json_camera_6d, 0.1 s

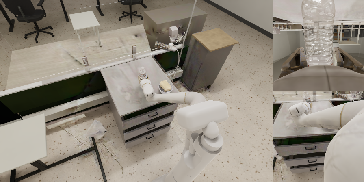R 56 -136 1442, -22 -63 74, -98 17 -15, 65. Camera 1138, 0 -65 -76
{"arm": {"position": [0.056, -0.136, 1.442], "rotation": [0.029, 0.756, 0.654, -0.975, 0.165, -0.148], "gripper": 0.065}}

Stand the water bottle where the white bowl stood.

{"arm": {"position": [0.058, -0.140, 1.444], "rotation": [0.028, 0.739, 0.674, -0.977, 0.163, -0.138], "gripper": 0.025}}
